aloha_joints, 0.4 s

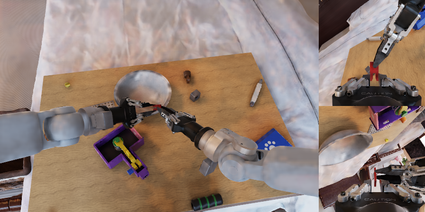R joints -149 -34 87 122 -71 -23 -15, 510 -12 284, 70 65 -29, -48 74 48, 18. L joints 129 39 -74 -112 -49 -4 -2, 518 14 273, 47 -74 -48, -81 -14 -57, 17. Camera 86 -6 977, 53 0 -85, 0 -100 0
[2.258, 0.676, -1.287, -1.953, -0.863, -0.073, -0.028, 0.17, -2.597, -0.591, 1.514, 2.125, -1.246, -0.395, -0.263, 0.18]

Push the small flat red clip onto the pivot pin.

[2.258, 0.676, -1.287, -1.953, -0.863, -0.073, -0.028, 0.02, -2.600, -0.601, 1.517, 2.117, -1.242, -0.397, -0.264, 0.00]
